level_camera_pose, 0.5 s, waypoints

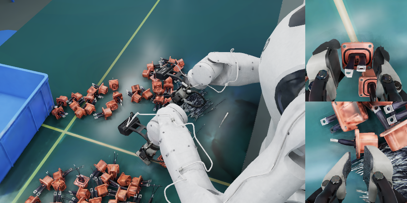R 78 962 927, -45 87 22, 58 10 81, 16. L -16 970 689, -23 94 25, 65 -5 76, 41. Camera 1001, 0 72 70, 100 0 0
R520740482455587522558510581016 L496743422477594525565495576041

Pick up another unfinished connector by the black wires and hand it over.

R519740482454586522558510580000 L496743422478594525565495576053
